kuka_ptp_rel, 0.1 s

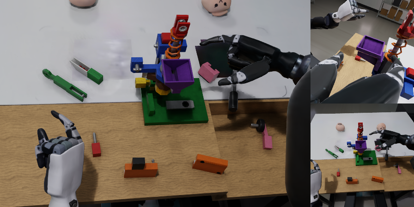R joints -72 -52 78 -2 65 -8 1, 457 -46 280, -29 91 -30, 90 37 23, 81, tips -3 79 172, -6 176 182, -16 93 120, -33 96 122, -55 97 120. L joints 8 5 10 -31 137 8 24, 348 289 230, 80 60 4, 38 -56 73, 38, tips 0 108 159, -1 168 168, 8 104 106, 27 105 107, 46 109 110. Camera 3 195 849, 53 -16 -83, -9 -99 13

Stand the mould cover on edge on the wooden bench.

R: PTP_REL {A1 -0.06, A2 -0.13, A3 0.90, A4 0.54, A5 -3.29, A6 -1.14, A7 1.82}
R: GRIP(87.0)
L: GRIP(42.5)
